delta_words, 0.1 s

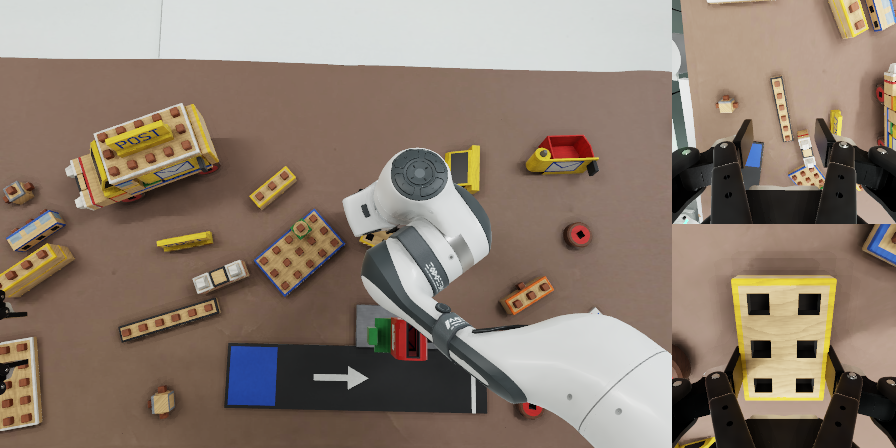R 121 853 141, 2 100 -1, -90 2 43, 64. L -399 585 -61, 0 100 -1, -12 1 99, 57. Camera 878, 2 99 15, 100 -2 0

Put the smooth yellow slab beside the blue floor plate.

R right 2 down 9 near 3 tipleft 1 close 40 L right 0 open 1
